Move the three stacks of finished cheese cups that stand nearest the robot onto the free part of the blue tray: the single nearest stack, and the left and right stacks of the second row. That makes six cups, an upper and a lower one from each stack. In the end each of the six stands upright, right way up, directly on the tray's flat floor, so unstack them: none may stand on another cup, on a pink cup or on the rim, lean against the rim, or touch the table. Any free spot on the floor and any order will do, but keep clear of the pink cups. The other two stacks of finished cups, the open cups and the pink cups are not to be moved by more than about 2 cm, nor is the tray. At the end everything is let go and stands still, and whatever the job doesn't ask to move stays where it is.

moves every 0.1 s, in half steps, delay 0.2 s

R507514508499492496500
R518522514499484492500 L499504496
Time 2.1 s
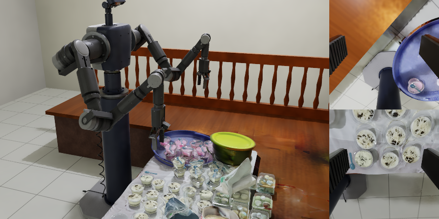C520 R489670587499600500463500407075e428636585 L562655782495600503533505406074e514631778

R530546529499470487500 L499504496
R543564539497460482500
R544578554498452477500
R545582562501446474500e433528498
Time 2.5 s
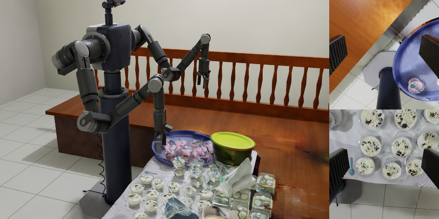C520 R494677591507600500478502402075e423640586 L562655782495600503533505406074e514631778

R535576564504446471500e422524491
R526566558506448470500
R519552561509452469500
R513542563513454465500
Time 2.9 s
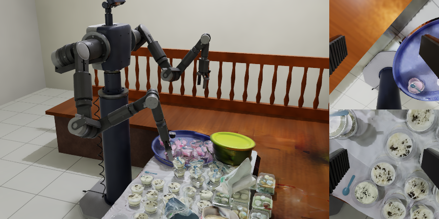C520 R505693605528596509519504402075e409646587 L562655782495600503533505406074e514631778

R506532562517456466500
R500526558518460468500e426504492
R501524547515468473500e447500495
R498524539511472479500
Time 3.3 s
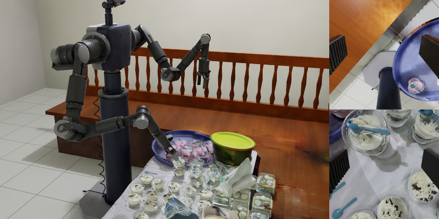C520 R509699620545583533554504416075e393650588 L562655782495600503533505406074e514631777

R504520526507480485500
R506518517505488490500
R508508510502494495500
R505500502
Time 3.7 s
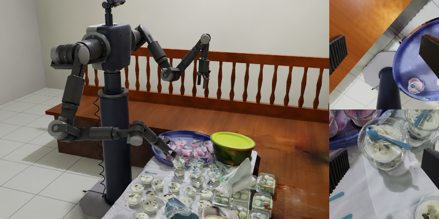C520 R509704627550573547568501427075e386651588 L562655782495600503533505406074e514631777

R504494500
R504494500
R504494499
R504498499
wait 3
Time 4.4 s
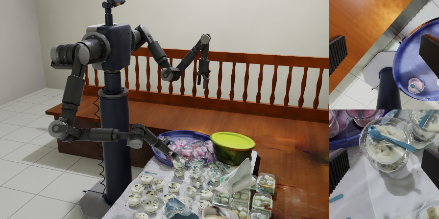C520 R509705628550572549570501428075e386651589 L562655782495600503533505406074e514631777

hold
R500514500
R503528501
R506550504
R507566508
R515554518
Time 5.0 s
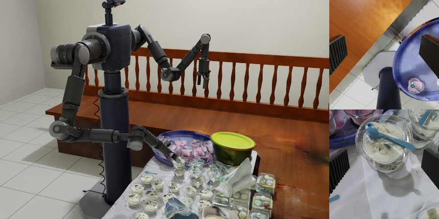C520 R510709628550572548570500428075e387652590 L562655782495600503533505406074e514631777

R523536526
R525520527
R521510522
R512504515502502499495
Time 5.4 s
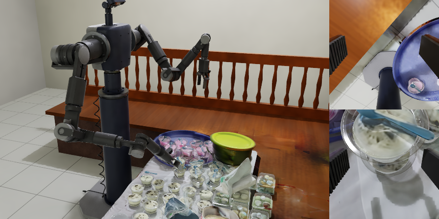C520 R513719631550572548570500428075e390654595 L562655782495600503533505406074e514631777

R507500506502502499495
R501500502500500500494
R500500500500500500494
R500500500500500500494
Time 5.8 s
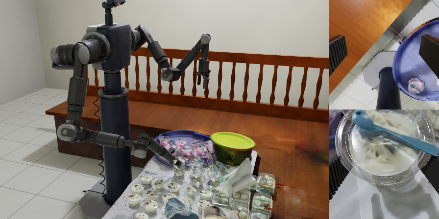C520 R516720634550572548569500428069e392655597 L562655782495600503533505406074e514631777

R500500500500500500494
R500500500500500500494
R500500500500500500495
R500500500500500500494
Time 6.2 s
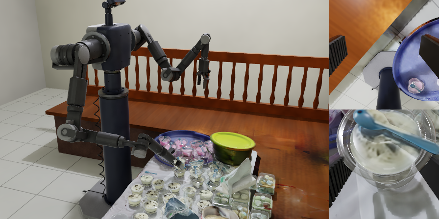C520 R516720634550572548569500428064e392655597 L562655782495600503533505406074e514631777

R500500500500500500507
hold
R502486506
R505470513
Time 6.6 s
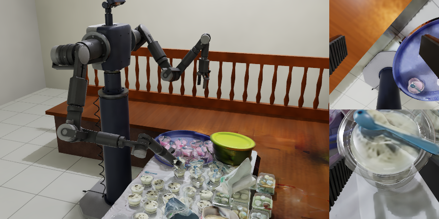C520 R516720634550572549569500428063e392655597 L562655782495600503533505406074e514631777

R511444530
R518424542
R530418568
R538420590499502498500
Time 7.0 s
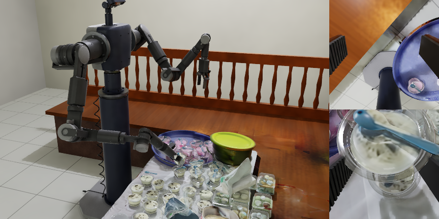C520 R516713638550572548569502427063e394655598 L562655782495600503533505406074e514631777

R546442611499504496500
R550466620500504496500
R549482629504506499500
R549488629502506499500
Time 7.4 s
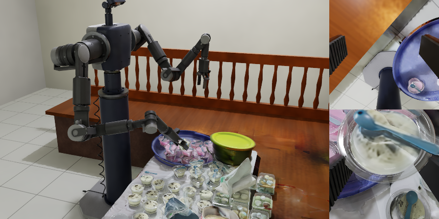C520 R524701656551573546566500425063e402657605 L562655782495600503533505406074e514631777

R550490631501506497500
R550490631503506497500
R546492632502506499500
R546492632503506501500e552486592
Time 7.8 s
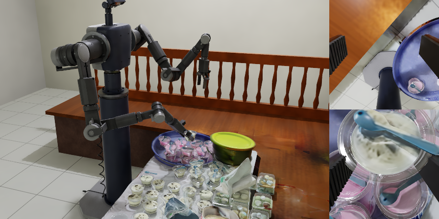C520 R534700680554572543562499422063e412659624 L562655782495600503533505406074e514631777

R548502632504506499500e549480584
R547518625501504497500
R538546616500502500500
R536564606503502501500
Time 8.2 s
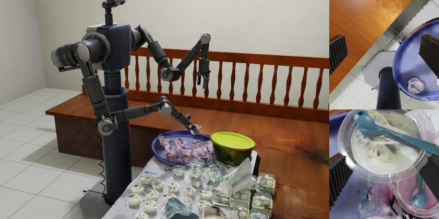C520 R544702705557572540557500418063e421656642 L562655782495600503533505406074e514631777

R526578586e543470535
R520582569e548468520
R516572541
R510556533
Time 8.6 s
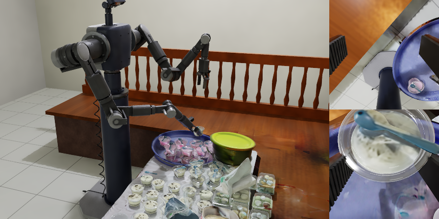C520 R551716725558571540556501417063e429651654 L562655782495600503533505406074e514631777

R506538517
R501528508e522488492
R501514502e516492485
R501504497
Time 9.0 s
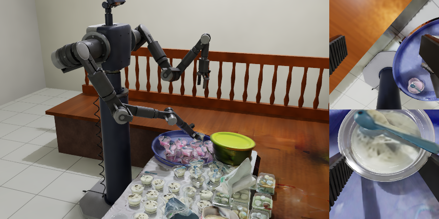C520 R553727730557572540556501417063e434647657 L562655782495600503533505406074e514631777

hold
hold
hold
R500502500500500500514
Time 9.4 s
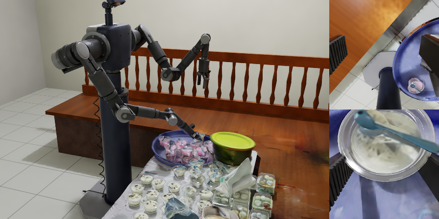C520 R553728731557572540556501417063e436646656 L562655782495600503533505406074e514631777

R502506499500500500513
R492500495500500500510
R483492489
R479488484e481518467
R476488481e483518461
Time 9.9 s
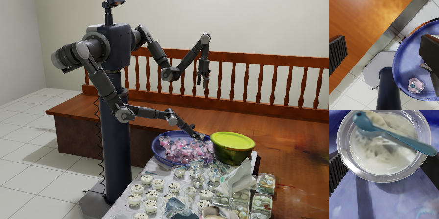C520 R553728730558572540556501417074e436646655 L562655782495600503533505406074e514631777

R485468484
R495448493
R492422479
R486404463499496498500e499506436
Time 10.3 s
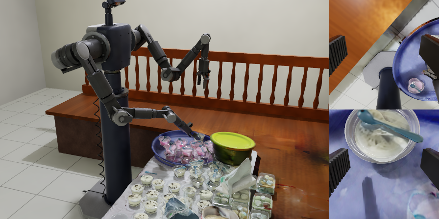C520 R549722727557572539556501417074e432650648 L562655782495600503533505406074e514631777

R476422426499494498500e493508402
R469438396497492497500
R460470376497490499500
R456490371499490498500
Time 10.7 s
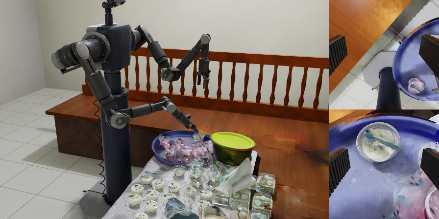C520 R544706718555572542559502419074e429652635 L562655782495600503533505406074e514631777

R455504363498492501500
R453506366498492501500
R453508364497492499500
R451508365496492501500
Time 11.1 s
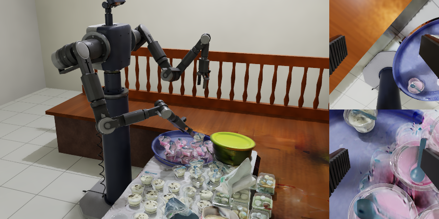C520 R534702693552571547565502424074e421651610 L562655782495600503533505406074e514631777

R451510365496492501500
R453508366498492501500
R453520366498494501500
R454532368498496501500
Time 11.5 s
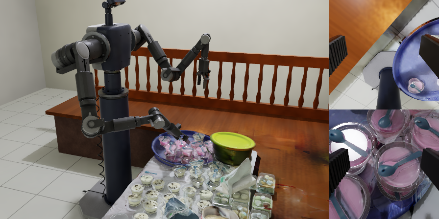C520 R525702668549571550571501430074e410646589 L562655782495600503533505406074e514631777

R455546376
R457554381499498503500
R464554405
R472550421e467502498
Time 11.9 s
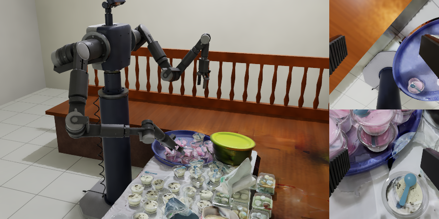C520 R516707643547571552574500433074e398640576 L562655782495600503533505406074e514631777

R481538449e476508505
R485528467
R494514483
R498506494
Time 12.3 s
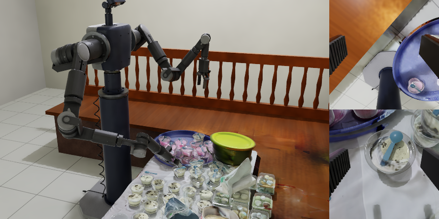C520 R511716629547571552574500433074e392639574 L562655782495600503533505406074e514631777

hold
hold
R502516499
R504530499
R505552502
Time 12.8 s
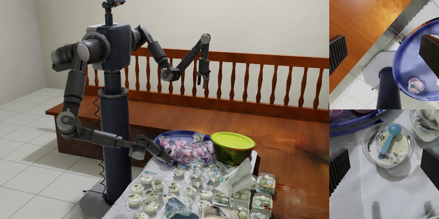C520 R510718628547572552574500433074e392640575 L562655782495600503533505406074e514631777

R508568503
R516556515
R525538527
R522524530
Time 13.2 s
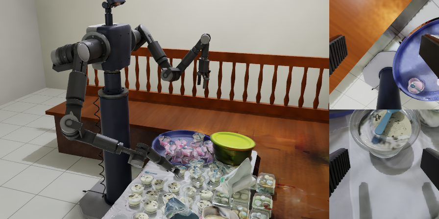C520 R511729627546572552574500433074e394644580 L562655782495600503533505406074e514631777

R523510526
R512504515500500500495
R506500504500500500495
R501500502500500500494
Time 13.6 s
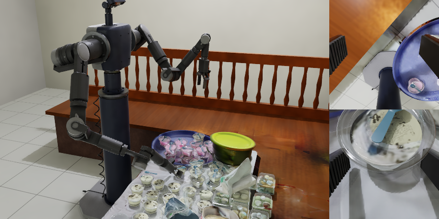C520 R515733632546572552574501433073e399647585 L562655782495600503533505406074e514631777

R500500500500500500494
R500500500500500500494
R500500500500500500494
R501500502500500500494
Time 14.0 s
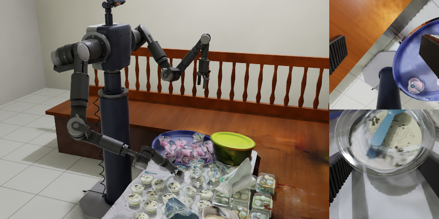C520 R516734632547572552574500433064e399647585 L562655782495600503533505406074e514631777

R500500500500500500494
R500500500500500500495
R500500500500500500494
R500500500500500500495
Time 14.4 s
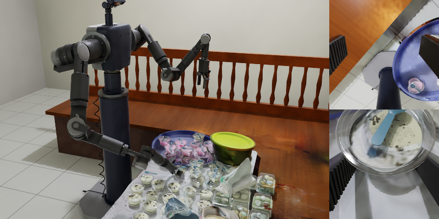C520 R516733632547572552574500433059e399647585 L562655782495600503533505406074e514631777

R500500500500500500495
R500500500500500500507
hold
R500484506
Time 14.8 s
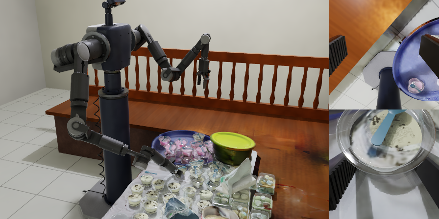C520 R516733632547572552574500433058e399647585 L562655782495600503533505406074e514631777

R501468513
R500438523
R501416532
R504400550
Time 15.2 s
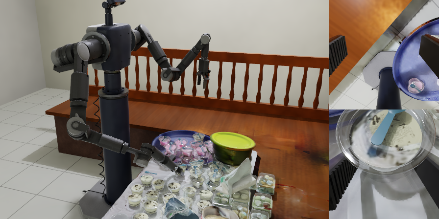C520 R516729635546572552574501432058e399646583 L562655782495600503533505406074e514631777

R506392562
R513402585499500496500
R518418598e535512525
R521446618499502498500e545528551
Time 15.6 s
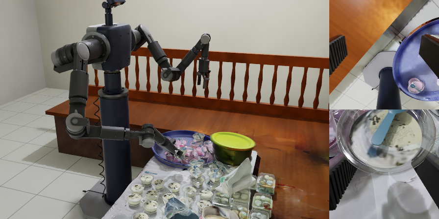C520 R517709646546572551573502432058e400642579 L562655782495600503533505406074e514631777

R527466629
R527482639501502497500
R529490639501504497500
R525496640504504499500
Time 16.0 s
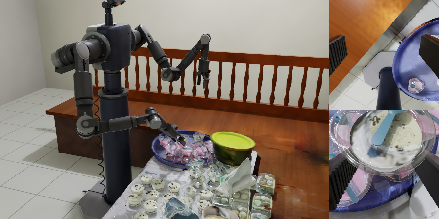C520 R521701668548573549571500429058e409646589 L562655782495600503533505406074e514631777

R525500640504504499500
R523508639502504499500
R523510641502504499500
R522522637
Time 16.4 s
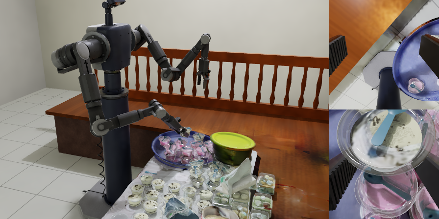C520 R527701695551572546568499427058e417653609 L562655782495600503533505406074e514631777

R519534634503502501500
R518552626503504501500
R516560622
R510568605
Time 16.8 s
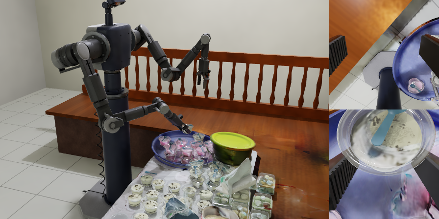C520 R532708721553572545565499424058e423655632 L562655782495600503533505406074e514631777

R509570593
R507564568
R504552550
R501538525e523484517
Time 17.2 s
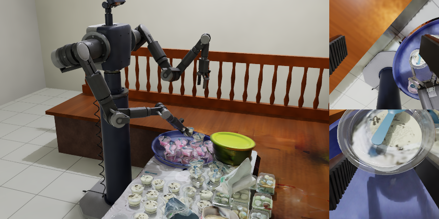C520 R535723740553572545565500424058e427652650 L562655782495600503533505406074e514631777

R500528511e520488501
R502514499
R501506497
hold
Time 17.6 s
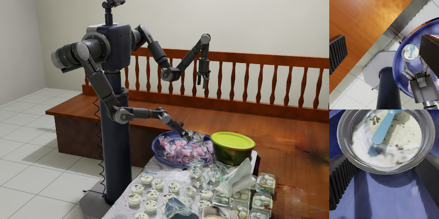C520 R535731745553572545565501424058e430650654 L562655782495600503533505406074e514631777

hold
hold
hold
R500502500500502500519
R500506500500502500519
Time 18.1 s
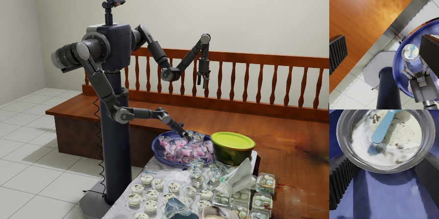C520 R535731745553572545565501424057e430649654 L562655782495600503533505406074e514631777

R492500495500500500514
R485492489
R483488483
R480490482
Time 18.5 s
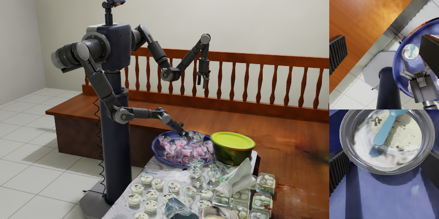C520 R535730745553572545565500424074e430650653 L562655782495600503533505406074e514631777

R488476473e493510460
R496460467e501506452
R503436445
R502422426
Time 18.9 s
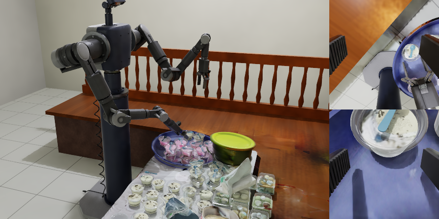C520 R531726741552572545565501424074e426653647 L562655782495600503533505406074e514631777

R504426402
R503434390
R502452375
R504464368497498499500
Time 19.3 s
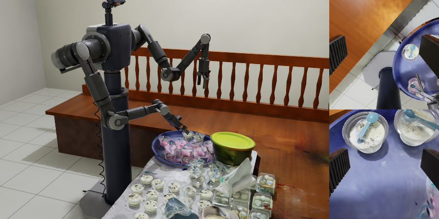C520 R530711726552572546565501424074e425653632 L562655782495600503533505406074e514631777

R502480364
R505488361
R501494361
R500496359497500499500
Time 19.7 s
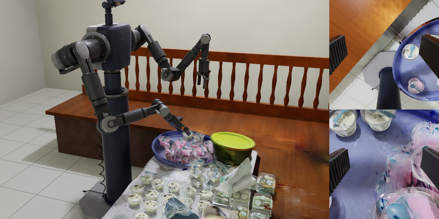C520 R530704701551572547567502425074e423651610 L562655782495600503533505406074e514631777

R500496359
R500498359
R500500359498500501500
R498502360
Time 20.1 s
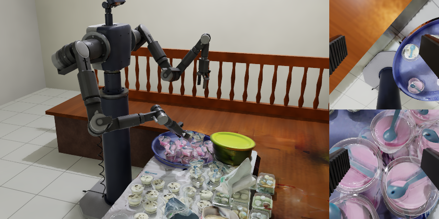C520 R529702675551572548567501426074e417645591 L562655782495600503533505406074e514631777

R499504357
R499504361498500501500
R499506361
R499506361e473482469
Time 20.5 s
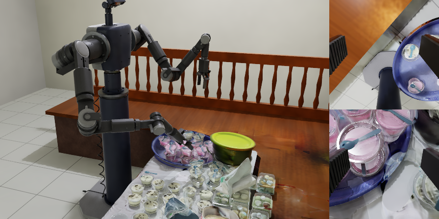C520 R529701648550571549569501428074e411637577 L562655782495600503533505406074e514631777

R499510368e480488480
R500516376
R503518394501502502500
R505518412
